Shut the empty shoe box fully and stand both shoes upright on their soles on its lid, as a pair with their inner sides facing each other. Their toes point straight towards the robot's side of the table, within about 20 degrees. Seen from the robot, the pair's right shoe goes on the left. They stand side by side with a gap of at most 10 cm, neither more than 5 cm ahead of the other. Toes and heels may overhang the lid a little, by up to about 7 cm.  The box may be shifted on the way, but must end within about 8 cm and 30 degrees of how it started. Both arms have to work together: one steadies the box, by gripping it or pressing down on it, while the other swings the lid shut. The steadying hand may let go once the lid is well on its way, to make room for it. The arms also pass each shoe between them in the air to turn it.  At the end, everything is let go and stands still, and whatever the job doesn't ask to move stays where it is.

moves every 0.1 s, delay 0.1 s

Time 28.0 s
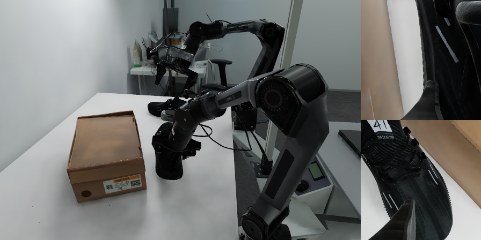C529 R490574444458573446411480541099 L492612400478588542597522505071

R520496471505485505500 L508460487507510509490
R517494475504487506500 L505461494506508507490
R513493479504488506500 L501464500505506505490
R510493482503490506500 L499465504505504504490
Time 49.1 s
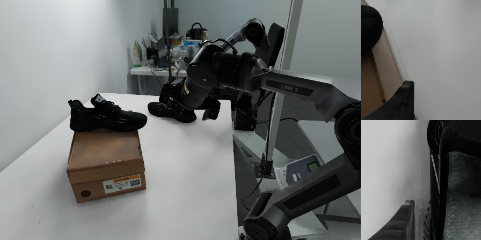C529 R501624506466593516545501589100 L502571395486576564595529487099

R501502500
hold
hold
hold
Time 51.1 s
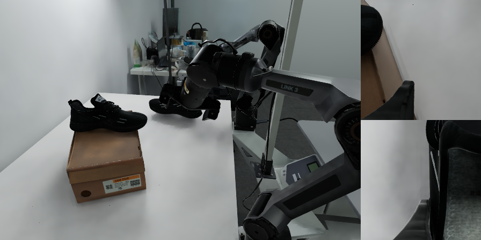C529 R508617501463592511528500596081 L502571395486576564595529487099

R507484483504475508490
R506484482504475509490
R505484480504475509490
R505483478504476509490
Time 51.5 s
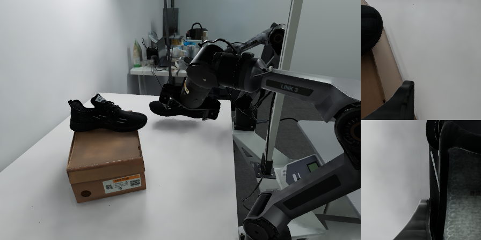C529 R512614495457590501500498600081 L502571395486576564595529487099

R504484477504476509490
R503484476504476508490
R502484473504476508490
R501484471503476508490
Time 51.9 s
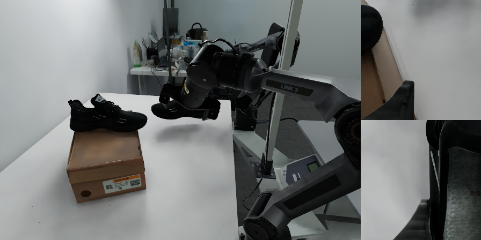C529 R516611488453588491472495596081 L502571395486576564595529487099

R500484469503476508490
R499484465503476508490
R497483462502476509490
R495482461502476509490
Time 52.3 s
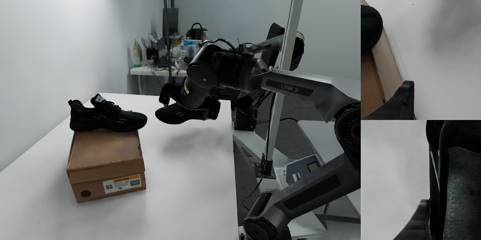C529 R517609478454587481447490584081 L502571395486576564595529487099

R492480460502476509490
R489478458502476509490
R486476458502478510490
R483476459502480510490
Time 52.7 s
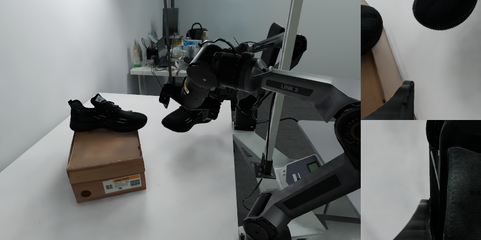C529 R518605464457585469425486564081 L502571395486576564595529487099

R484480471501486508490
R482481470501487508490
R480479466501486508490
R480479467500487508490
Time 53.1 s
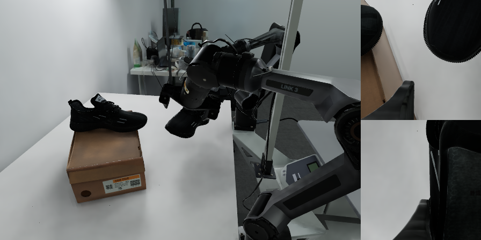C529 R516602453462585463414481547081 L502571395486576564595529487099

R478477466499488508490
R477476464499487508490
R476476462499486508490
R476476464499487507490
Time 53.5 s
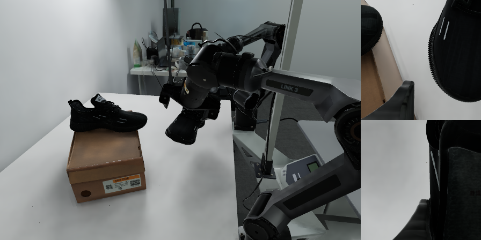C529 R512599442467585459407479531081 L502571395486576564595529487099

R478477468498489507490
R481479473498491507490
R485481477498492506490
R488483481498493505490
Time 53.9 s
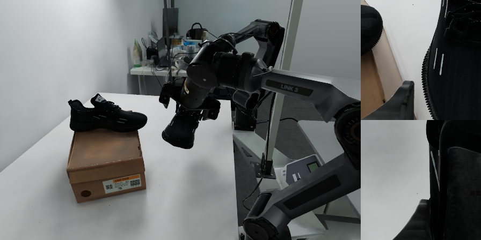C529 R506595433469584456405476520081 L502571395486576564595529487099

R491484485498495505490
R492485487498496504490
R493485488498496504490
R492485488498496504490
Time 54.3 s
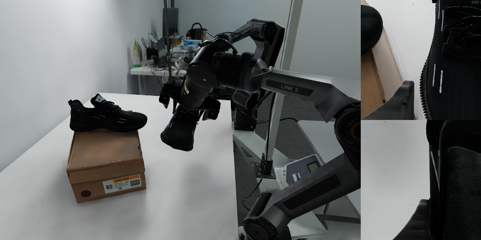C529 R504594429471584455404475514081 L502571395486576564595529487099

R493485488498496505490
R493485488497496505490
R493485489497497504490
R494486491497498504490
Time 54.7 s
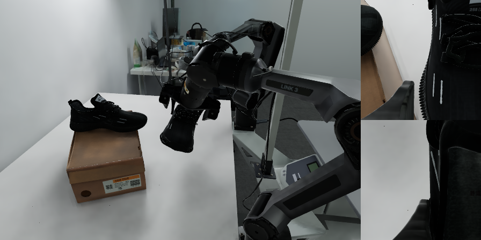C529 R503593427472585454404474510081 L502571395486576564595529487099

R496486492497499503490
R497487493497500504490
R497487494497500504490
R497487495496500504490
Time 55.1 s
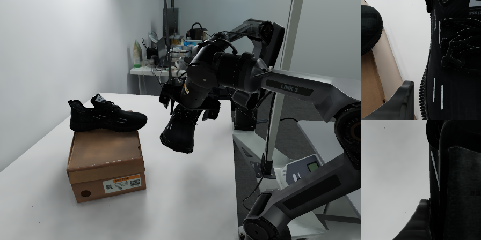C529 R502593426473585454404474508081 L502571395486576564595529487099

R496487495496500504490
R496488495496500503490
R497489497497501503490
R498492498498501502490
